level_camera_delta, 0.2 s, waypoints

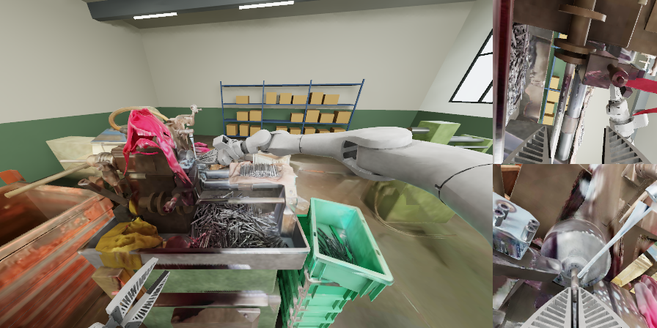R -223 292 628, -88 38 28, 2 -57 82, 4. L -250 442 213, 29 -7 96, -22 -97 -1, 58. Base. Camera 359, 0 45 89, 100 0 0

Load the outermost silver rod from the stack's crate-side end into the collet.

R497500501498501500496 L500500500500500500502 B500500500
